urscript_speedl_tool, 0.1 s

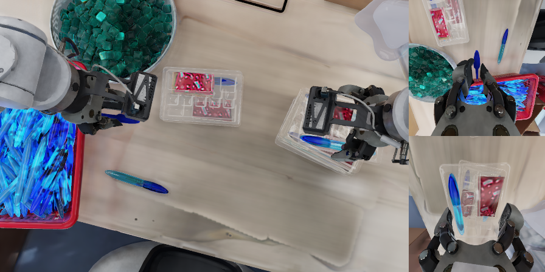R 231 807 145, -34 94 8, 22 0 97, 106. L -150 802 162, 38 92 -8, -19 0 -98, 12. Camera 926, 0 99 16, 100 0 0

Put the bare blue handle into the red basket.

speedl(in_tool([0.000, 0.000, 0.000, 0.00, 0.00, 0.00]), a=5) # right
rq_move(36) # right
speedl(in_tool([-0.224, 0.102, -0.082, -0.08, -0.02, 0.20]), a=5) # left
rq_move(238) # left
